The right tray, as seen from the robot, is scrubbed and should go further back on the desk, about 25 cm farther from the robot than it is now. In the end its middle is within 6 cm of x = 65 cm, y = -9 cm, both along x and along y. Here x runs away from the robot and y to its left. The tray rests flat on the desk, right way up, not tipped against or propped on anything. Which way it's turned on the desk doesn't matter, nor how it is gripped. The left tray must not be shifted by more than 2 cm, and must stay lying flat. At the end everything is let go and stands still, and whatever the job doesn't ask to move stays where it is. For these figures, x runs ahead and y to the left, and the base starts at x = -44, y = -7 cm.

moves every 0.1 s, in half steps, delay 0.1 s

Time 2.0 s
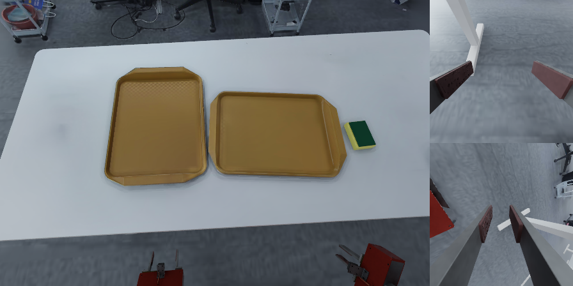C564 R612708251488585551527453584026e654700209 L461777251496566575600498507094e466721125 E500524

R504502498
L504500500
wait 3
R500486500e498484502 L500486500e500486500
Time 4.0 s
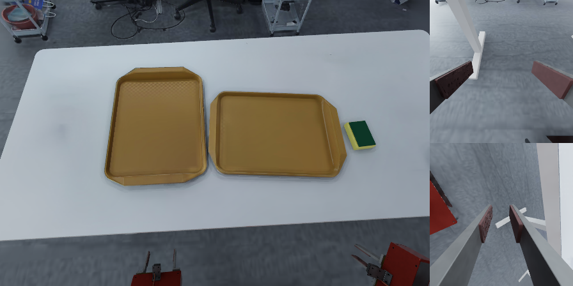C564 R613686251488586550527454585026e654678209 L461755251496565575600498507094e466698125 E500524

R500464500e500462500 L500464500e500464500
R500464500e500462500 L502464500e500464500
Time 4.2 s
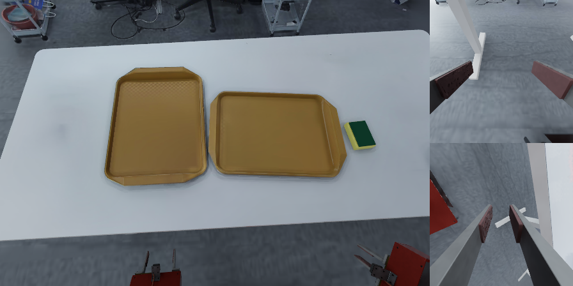C564 R613682251488586550527454585026e654674209 L461751251496565575600498507094e466695125 E500524

R500464500e498462500 L502464500e500464500
R500464500e498462500 L500464500e500464500
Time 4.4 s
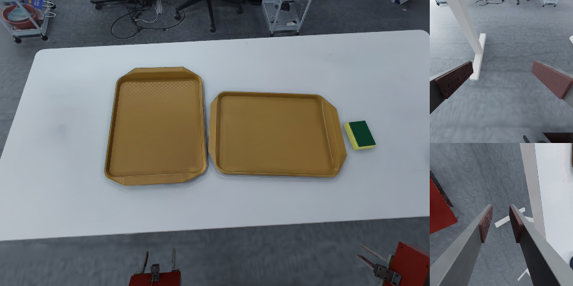C564 R613679251488586550527454585026e654671209 L461748251496566575600498507094e466691125 E500524

R500464500e500462500 L500464500e500462500
R500464500e500462500 L500464500e500462500
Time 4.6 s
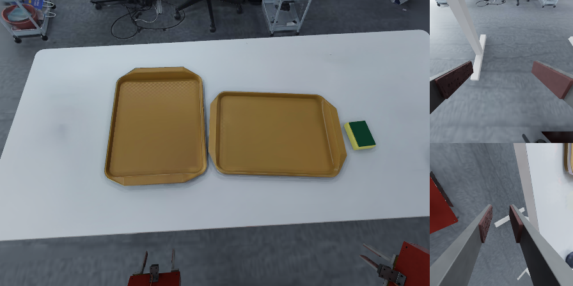C564 R613675250488586550527454585026e654667209 L461744251496566575600498507094e466688125 E500524

R500462500e498462502 L500464500e500464500
R500462500e498462502 L500464500e500464500
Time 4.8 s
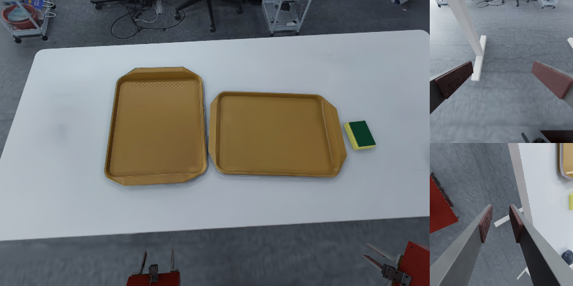C564 R613672251488586550527454585026e654664209 L461741251496566575600498507094e466684125 E500524

R500464500e500464500 L500464500e500464500
R500464500e500464500 L500464500e500464500
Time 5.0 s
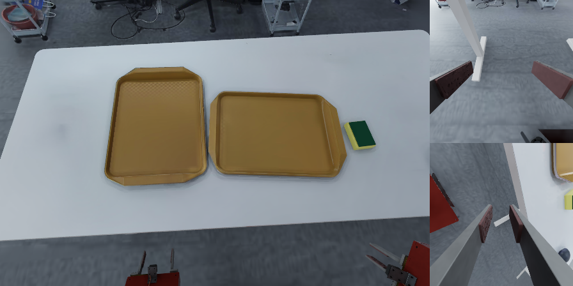C564 R613668250488586550527454585026e654660209 L461737251496566575600498507094e466681125 E500524

R500464500e500464500 L500464500e500464500
R500464500e500464500 L500462500e500462500
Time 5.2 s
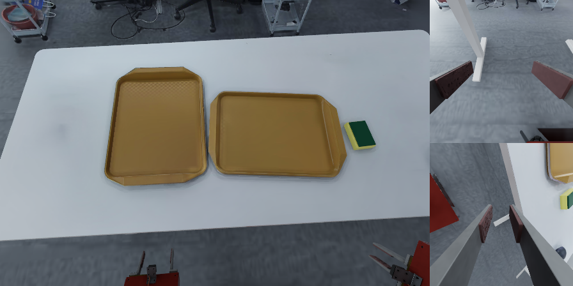C564 R613664250488586550527454585026e654656209 L461733251496566575600498507094e466676125 E500524

R500464500e500462500 L500462500e500462500
R500464500e500464500 L500464500e500464500
